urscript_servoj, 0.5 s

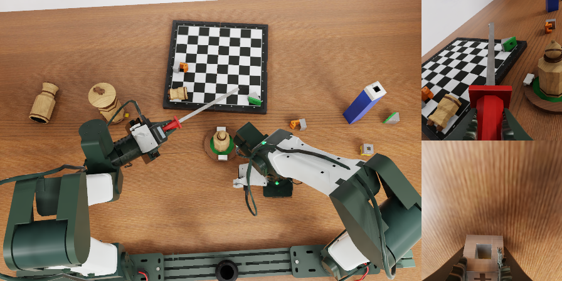R joints 36 97 47 -50 10 -48, 190 -147 16, -3 -25 -97, 100 -9 0, 24. L joints 2 96 21 49 57 41, 322 121 107, 53 -81 -24, -84 -45 -31, 20. Camera 8 26 895, 33 0 -94, -5 -100 -1
servoj([0.6305, 1.7004, 0.8142, -0.8701, 0.1802, -0.8384]) # right
rq_move(190) # right
servoj([0.0363, 1.6723, 0.3581, 0.8483, 0.9914, 0.7200]) # left
rq_move(201) # left

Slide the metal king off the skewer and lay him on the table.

servoj([0.6341, 1.7004, 0.8103, -0.8701, 0.1851, -0.8384]) # right
rq_move(83) # right
rq_move(255) # left
